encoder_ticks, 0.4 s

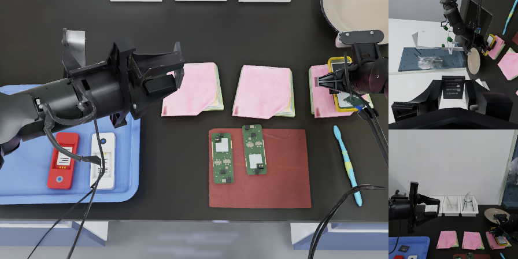R joints -4 107 -67 7 28 -13, 437 -315 65, 46 2 -89, -7 100 -2, 48. L joints -20 72 -66 -70 44 -17, 281 34 370, 45 -86 -26, -15 21 -97, 33. Camera 5 -2 854, 38 1 -93, 0 -100 -1
2006,3271,1289,2130,2363,1897,48,1817,2870,1295,1251,2546,1851,33

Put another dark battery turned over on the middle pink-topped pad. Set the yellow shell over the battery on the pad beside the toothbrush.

2006,3271,1289,2130,2363,1897,3,1777,2844,1280,1186,2561,1774,0
